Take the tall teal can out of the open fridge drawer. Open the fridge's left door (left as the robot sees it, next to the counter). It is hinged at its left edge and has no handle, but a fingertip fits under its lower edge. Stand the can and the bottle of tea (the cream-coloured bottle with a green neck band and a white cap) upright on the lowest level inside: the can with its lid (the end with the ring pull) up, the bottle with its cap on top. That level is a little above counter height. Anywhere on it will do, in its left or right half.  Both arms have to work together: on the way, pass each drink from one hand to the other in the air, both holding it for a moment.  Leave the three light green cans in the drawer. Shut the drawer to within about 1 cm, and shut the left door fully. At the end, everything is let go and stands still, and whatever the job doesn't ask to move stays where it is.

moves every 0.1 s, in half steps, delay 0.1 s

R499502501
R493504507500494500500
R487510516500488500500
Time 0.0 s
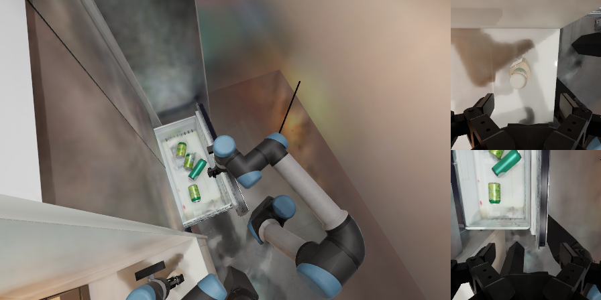C568 R501743318500600498593501537085 L447743208500600499593500538085

R476518527499480499500
R466528537499472499500
R455536548499462499500
R445548558499454499500
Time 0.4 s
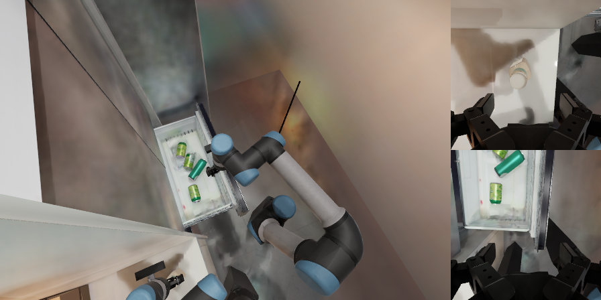C568 R498745321500600498589501545085 L447743208500600499593500538085

R438558568499446499500
R431568575497438497500
R424580583496432499500
R419592585496426499500
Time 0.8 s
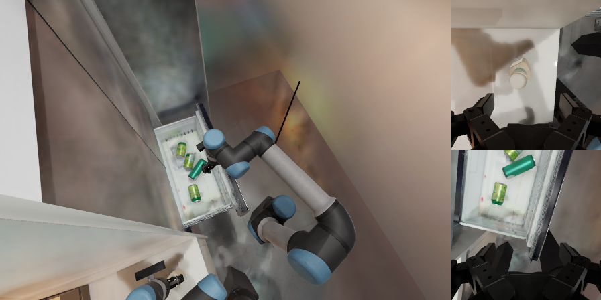C568 R492751328501600497579501562085 L447743208500600499593500538085

R416604588496422499500
R413618588496416499500
R413630588496414499500
R411640587494410500500
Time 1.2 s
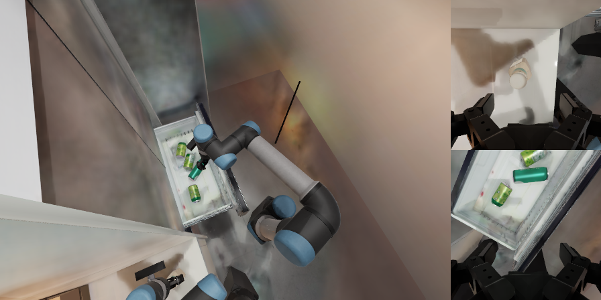C568 R482763339502600496555502583085 L447743208500600499593500538085

R414652584493408499500
R416660580493406499500
R421670574492406500500
R426676567492406500500
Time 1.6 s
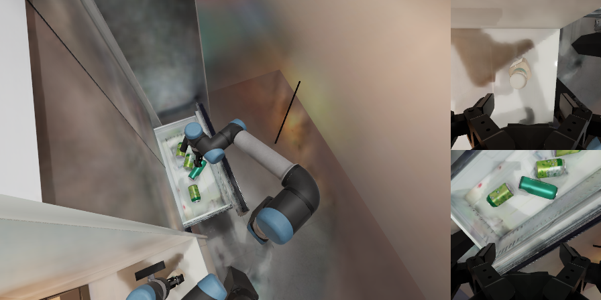C568 R471780350504600495520504598085 L447743208500600499593500538085

R433682560492406500500
R437684553492406500500
R445686544492408500500
R451684536490410501500
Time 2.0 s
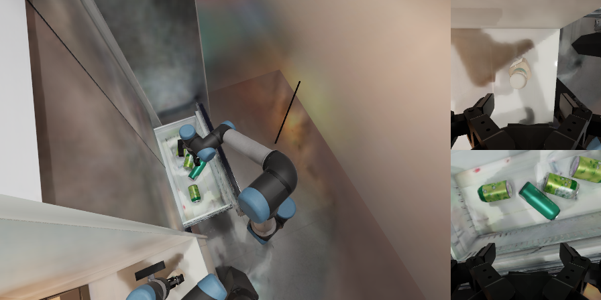C568 R461804358506600493477508597085 L447743208500600499593500538085

R458682529490414501500
R465676521490418501500
R472668517490424501500
R479658510492430500500
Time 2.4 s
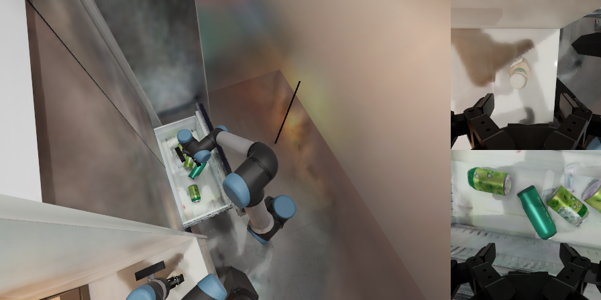C568 R457822362508599492448511585085 L447743208500600499593500538085

R483648506493436501500
R487634502493442501500
R493618499493450501500
R494600497494456500500
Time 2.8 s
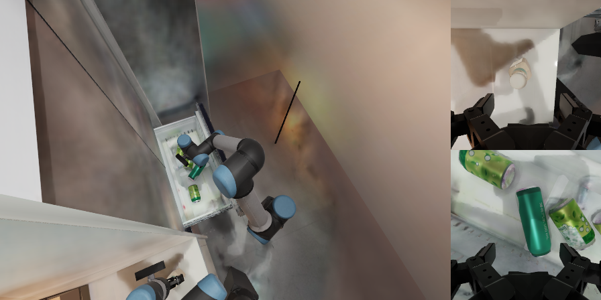C568 R454840363509599492427513567085 L447743208500600499593500538085

R499580496494466500500
R499558496497476500500
R501538496497484500500
R501524496499490499500
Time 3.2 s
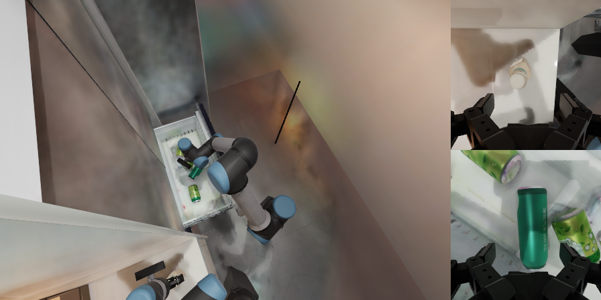C568 R454850363510599491417513555085 L447743208500600499593500538085

R501514496
R503508497
R503506497
R503504497
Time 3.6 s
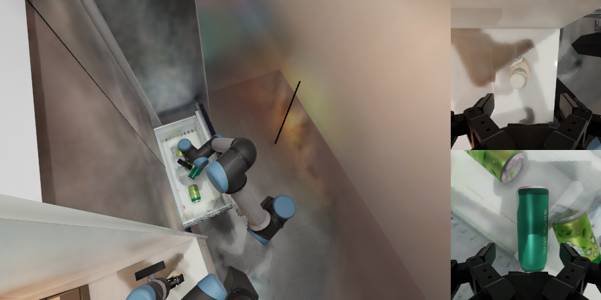C568 R454852363511599491416514552085 L447743208500600499593500538085

R503504497
R501504499
hold
hold
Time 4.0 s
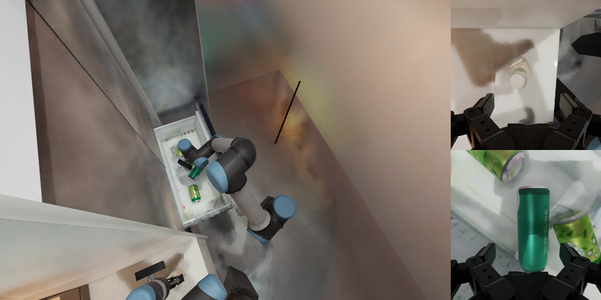C568 R454852363511599491415514552085 L447743208500600499593500538085

hold
hold
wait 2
R494506492503500500488
R489512483506500500488
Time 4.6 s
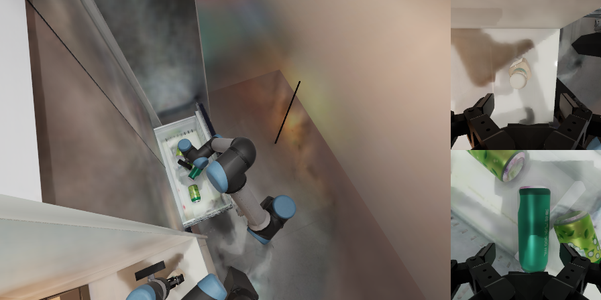C568 R454852362511599491415514551085 L447743208500600499593500538085

R483520477508500500488
R480526472510498499490
R480528469511498500500
R483526472510498499500
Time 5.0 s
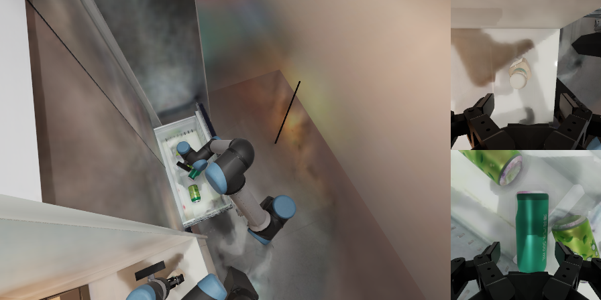C568 R452854360511599494415513552073 L447743208500600499593500538085

R484528470510498499500
R483528469510498499500
R481530468510498499500
R480530466510498499500
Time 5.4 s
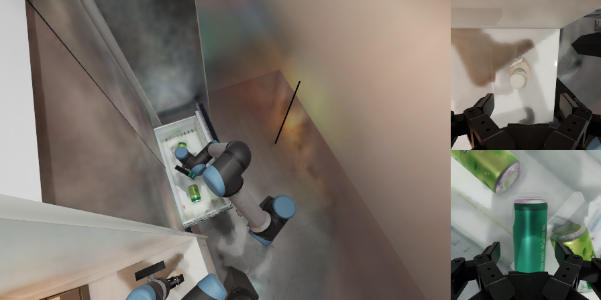C568 R449857357512599498415511551073 L447743208500600499593500538085

R480532466513496498500
R483528469510498499500
R490532479507498499500
R497538486
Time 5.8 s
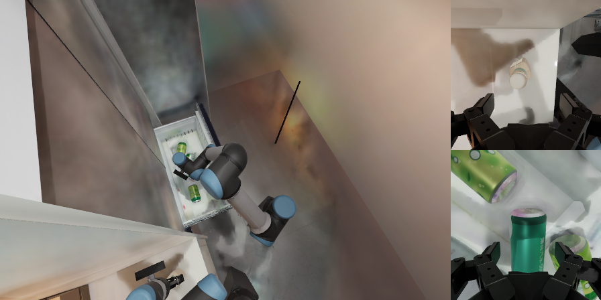C568 R447861353512599503414509551073 L447743208500600499593500538085

R503544494
R506546497
R506538500
R506540500
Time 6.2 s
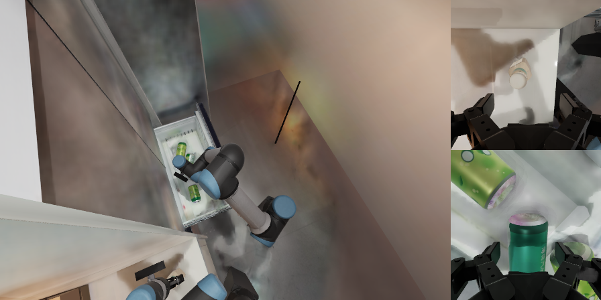C568 R447865352513599504414509550073 L447743208500600499593500538085

R507540501
R507542501
R506538503
R506534503
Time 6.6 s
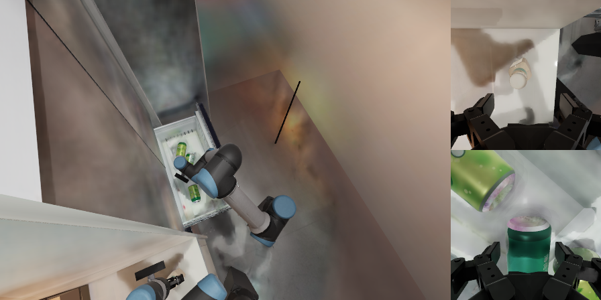C568 R447870352513599504414509550073 L447743208500600499593500538085

R504526504
R504520504
R503512506501500501460
R501508504501500501460
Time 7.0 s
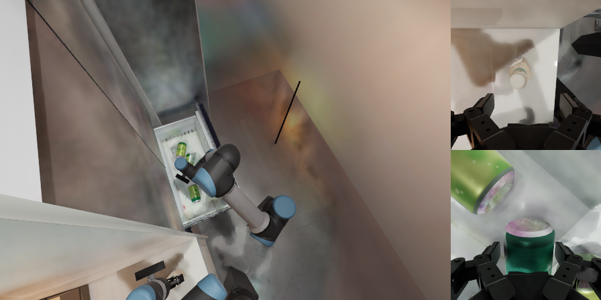C568 R448874352513599504414509550073 L447743208500600499593500538085

R501504504501500501460
R503502503
R503502503500500500460
R504502501500500500460
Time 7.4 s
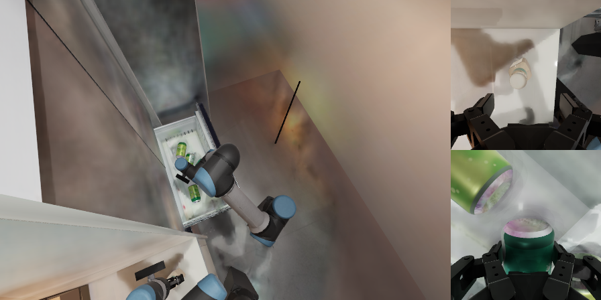C568 R448874352512599505414509550059 L447743208500600499593500538085

R503502500500500500460
R503502500500500500460
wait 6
R503490500
R503478500
R503446500
R501416501
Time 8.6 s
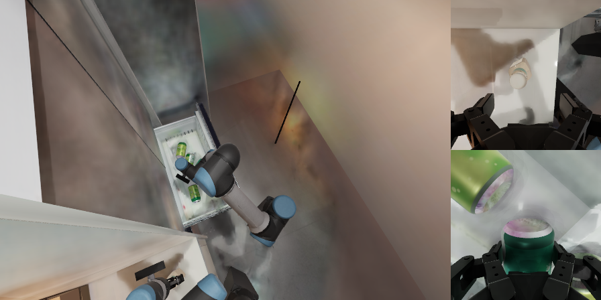C568 R448874352513599504414509550059 L447743208500600499593500538085

R500390503
R500374503
R507360484501508501490
R517348466503516500490
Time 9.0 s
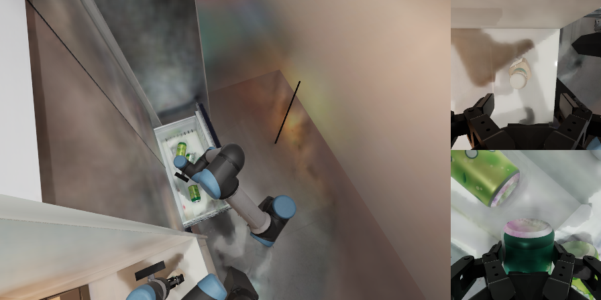C568 R448863352513599504414509550059 L447743208500600499593500538085

R524340448504522501490
R528334435504526501490
R522370446504522501490
R525370443504522501490
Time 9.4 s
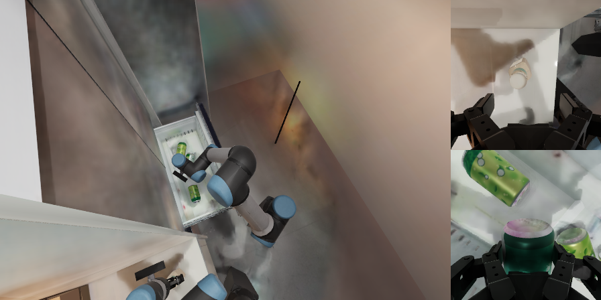C568 R450845347513599504418509557059 L447743208500600499593500538085

R525366440504524501490
R528354435504526501490
R531342429504528501490
R533336426504528504490
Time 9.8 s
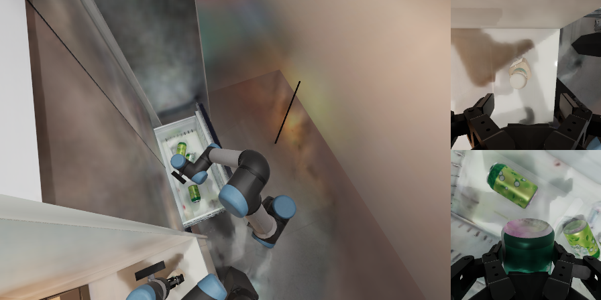C568 R454828339514599504425507566059 L447743208500600499593500538085

R526372442503522503490
R528372440503522503490
R519408455503516503490
R514434469501512501490
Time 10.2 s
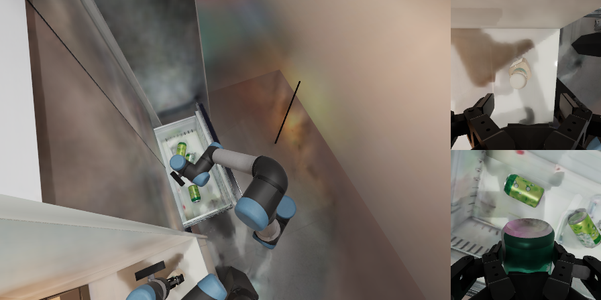C568 R457813333513599504431506572059 L447743208500600499593500538085

R508460480501506501490
R504476487
R501486493
R500490494
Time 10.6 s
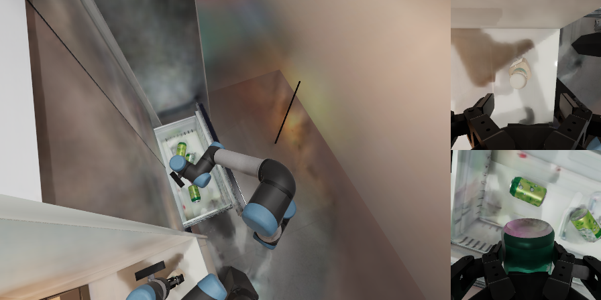C568 R458808330513599504434506575059 L447743208500600499593500538085

R499492496
R500496497
hold
hold
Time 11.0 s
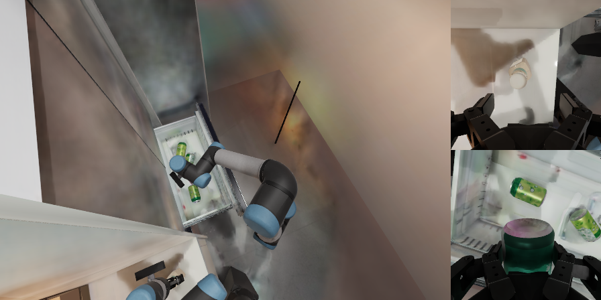C568 R458807330513599505434505575059 L447743208500600499593500538085

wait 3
R503504494499502499490
R511508477491506497490
R528516449482512493490
R549524411470520487490
R571528371459530479490
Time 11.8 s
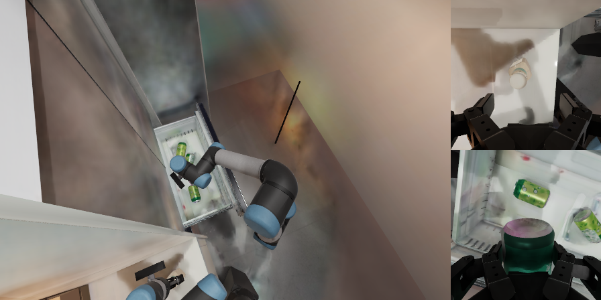C568 R460808327514599501436508576059 L447743208500600499593500538085

R594528334449540472490
R613520300439550462490
R629506273432560452490
R602498317446548461490
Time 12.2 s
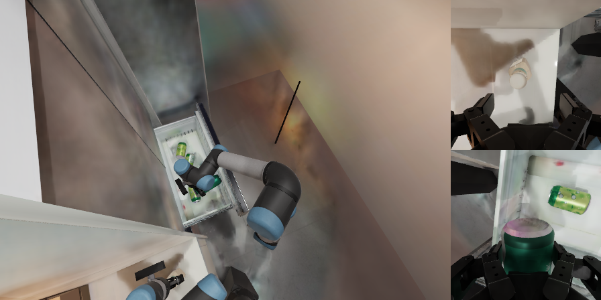C568 R470811309523595479450530581059 L447743208500600499593500538085

R609482304443554452490
R615462290442560442490
R623440267436572428490
R598444313449558438490
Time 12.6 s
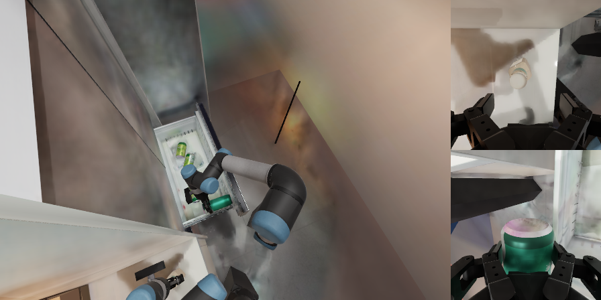C568 R484810284532581450477558578059 L447743208500600499593500538085

R596426308447564428490
R591408308447568417490
R586388301444574403490
R578374301444578389490
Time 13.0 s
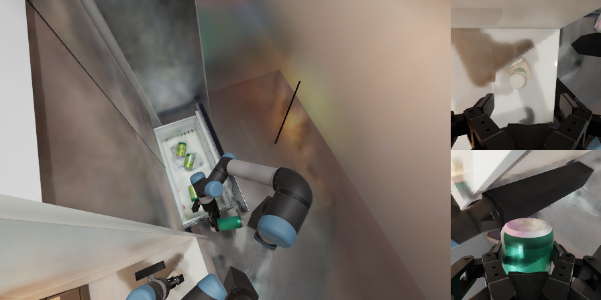C568 R497800257534552422523576560059 L447743208500600499593500538085

R562368314445578379490
R546370334450576374490
R530380358452570374490
R515396383457564379490
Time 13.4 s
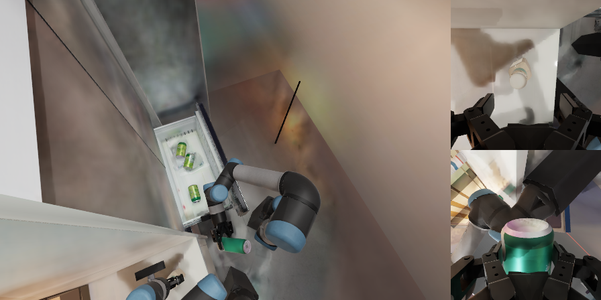C568 R504786237525521405568566532059 L447743208500600499593500538085

R505412404462556387490
R498430425468548396490
R495448442474538410490
R494462458480530427490
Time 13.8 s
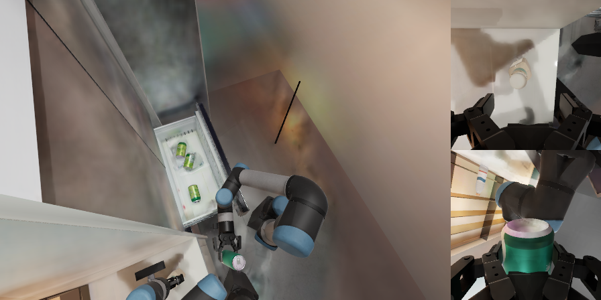C568 R506775224504497400596528503059 L447743208500600499593500538085

R496476470485520446490
R496486482490512465490
R499492490494508480490
R500496494497504489490
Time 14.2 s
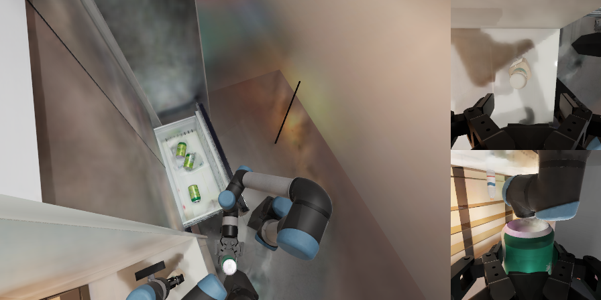C568 R505771220492490401600503492059 L447743208500600499593500538085

R500498497497502494490
hold
hold
hold
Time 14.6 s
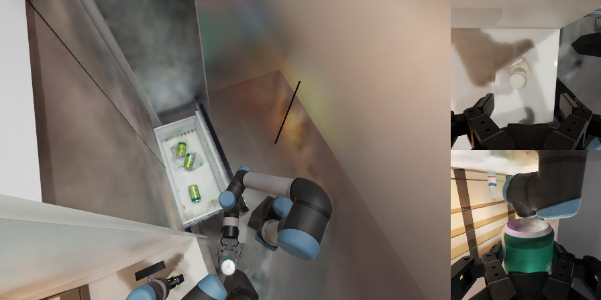C568 R505771219491490401600500491059 L447743208500600499593500538085

hold
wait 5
L506498506
L521494518500504500500
L546488536500510500500
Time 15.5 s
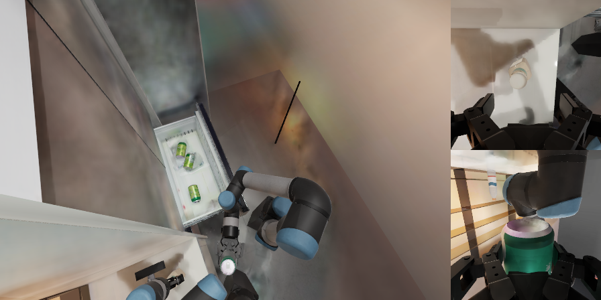C568 R505771219491489401600500491059 L447743208500600499593500538085

L575480557500516500500
L608472573500524500500
L636466581501530501500
L660462580501534501500
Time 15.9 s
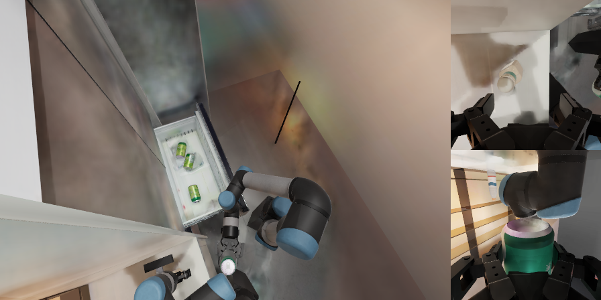C568 R505771219491489401600500491059 L457741216500600499595500531085

L676458570503538500500
L684458555503540500500
L686460537501540499500
L678462519501540499500
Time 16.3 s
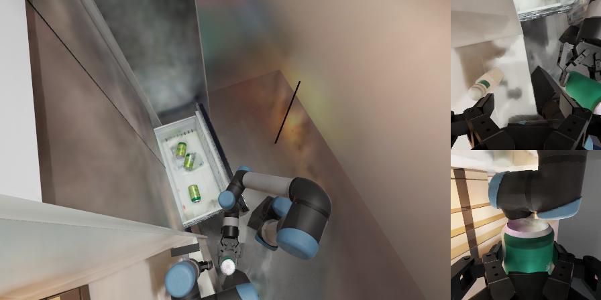C568 R505771219491489401600500491059 L478737224500600499599500515085

L664466502501538499500
L644472488501536499500
L620476481503532500500
L595480478501526501500
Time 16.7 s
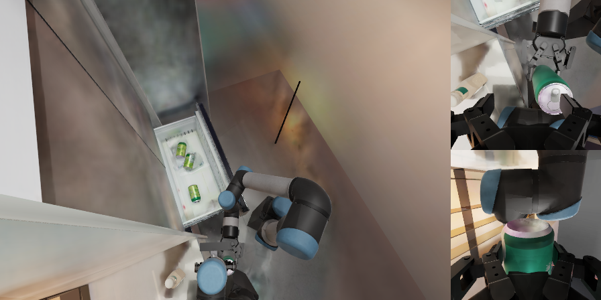C568 R505771219491489401600500491059 L495734225500600499600500501085

L566484481501520501500
L541490487500512500500
L523492491501508499500
L510494496
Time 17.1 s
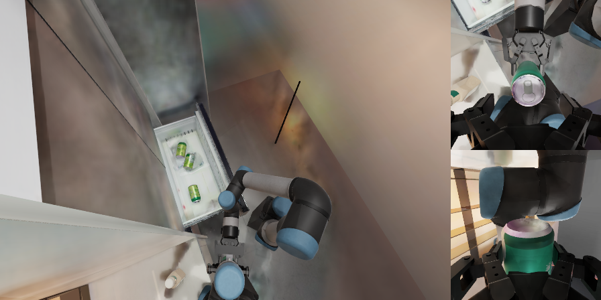C568 R505771219491489401600500491059 L505732223500600500600500492085

L506494497
L503496500
L503496500
hold
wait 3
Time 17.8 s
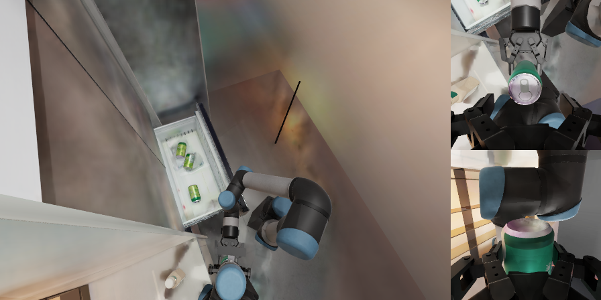C568 R505771219491489401600500491059 L506731222500600500600500491085

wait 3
L497512500
L497524500
L494536500
L494546500
L494550500
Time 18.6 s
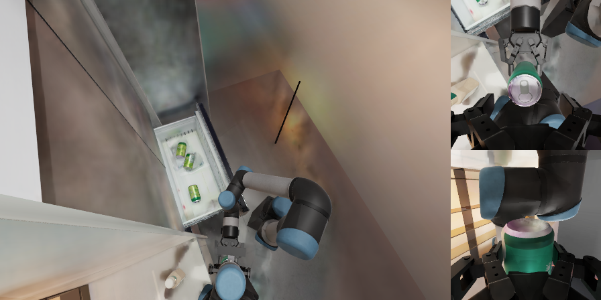C568 R505771219491489401600500491059 L506733222501600501600499491085

L494544500
L496546499
L496548499
L497550497
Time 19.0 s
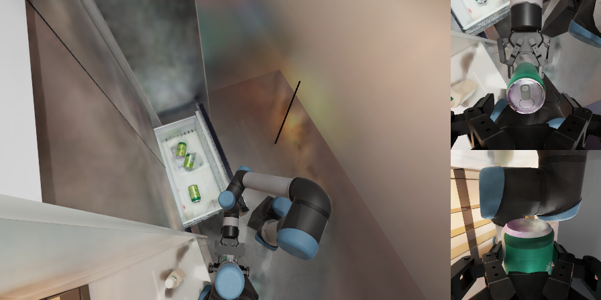C568 R505771219491489401600500491059 L505738223501600501600499490085

L497552497
L499554499
L499546499
L499540499
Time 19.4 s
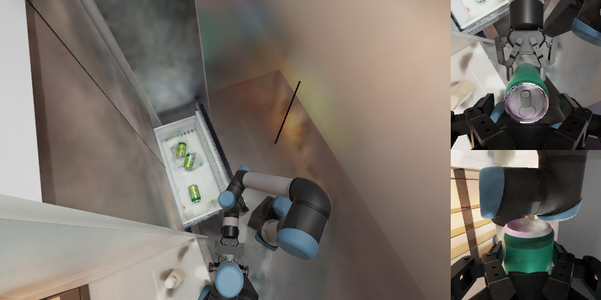C568 R505771219491489401600500491059 L505744222501600501600499490085

L499536499
L499528499
L499524499
L499516499499498501460
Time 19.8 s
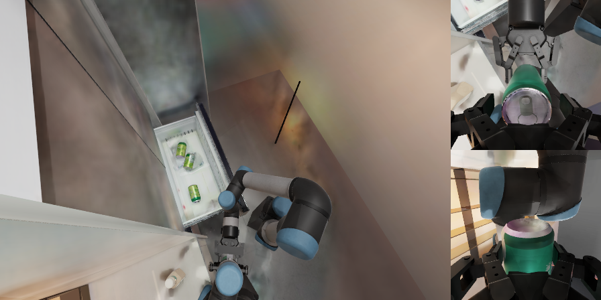C568 R505771219491489401600500491059 L505748223501600501600499490085

L497512497499498501460
L497508497499498501460
L499506499
L499506499499500501460
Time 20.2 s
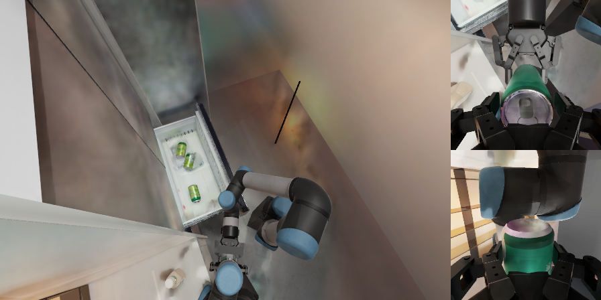C568 R505771219491489401600500491059 L505749222500600501600500491065

L500500500
hold
R500498500 L500502500
L500502500500500500514
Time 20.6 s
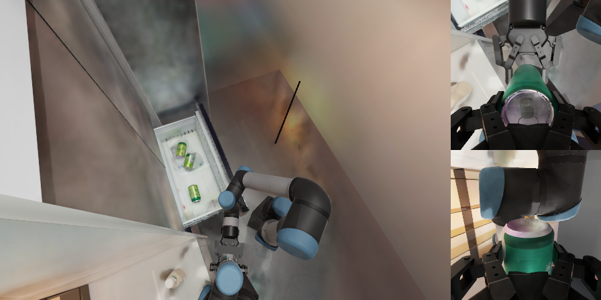C568 R505771219491489401600500491059 L505749222500600500600500491059

hold
R500498500500500500526 L500502500500500500460
R500498500500500500526 L500502500500500500460
R500498500500500500526 L500502500500500500460
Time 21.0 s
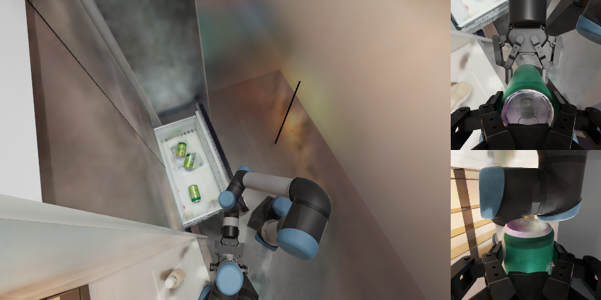C568 R505771219491489401600500491059 L505749222500600500600500491067

R500498500500500500526 L500500500500500500460
R500500500500500500524 L500500500500500500460
R500500500500500500509 L499500501500500500460
L499500501500500500460
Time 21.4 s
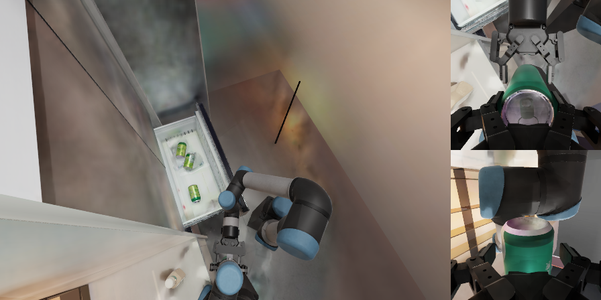C568 R505771219491489401600500491085 L505749222500600500600500491059

hold
L500500500
L500500500
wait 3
L500488500
L500476500
L500464500
L500454500
L500450500
